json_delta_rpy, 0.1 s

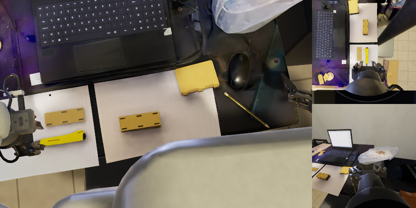R 294 -328 191, 78 24 -59, 27 -96 -3, 89. L 213 270 107, 0 -12 -99, -100 -7 0, 42. Camera 103 13 1071, 16 -2 -99, -11 -99 0

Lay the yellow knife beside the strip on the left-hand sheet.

{"done": true}
